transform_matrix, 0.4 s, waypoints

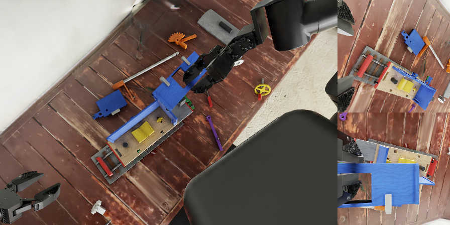R 314 -221 259, 27 49 -83, 95 -3 30, 18. L 457 311 207, 0 -67 -74, -92 -29 26, 70. Camera 180 48 953, 18 -20 -96, -75 -66 0
right matrix: -0.126 0.954 0.273 0.314 0.870 -0.026 0.492 -0.221 0.476 0.300 -0.827 0.259; gripper: 0.018
left matrix: 0.390 -0.921 -0.004 0.457 -0.684 -0.287 -0.670 0.311 0.616 0.265 -0.742 0.207; gripper: 0.070

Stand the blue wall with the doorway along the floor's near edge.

right matrix: 0.233 0.971 0.057 0.377 0.775 -0.221 0.592 -0.103 0.588 -0.093 -0.804 0.261; gripper: 0.000
left matrix: 0.743 -0.656 0.132 0.438 -0.382 -0.577 -0.722 0.209 0.550 0.486 -0.679 0.241; gripper: 0.033
